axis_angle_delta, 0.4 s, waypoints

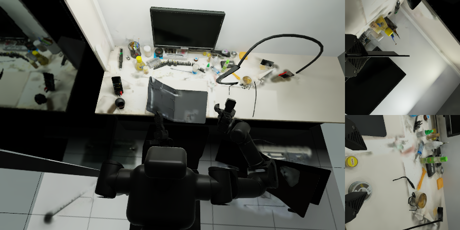R 498 -362 118, 72 -20 -67, -26 -96 0, 77. L 431 78 113, 95 21 25, -2 -72 70, 2. Camera -2 -25 1170, 37 1 -93, 5 -100 2

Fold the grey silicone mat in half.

right position: 0.0 0.0 0.0; gripper: 7.8
left position: 0.0 -3.5 2.6; rotation: 1.00 -0.01 0.02 17.2; gripper: 0.0
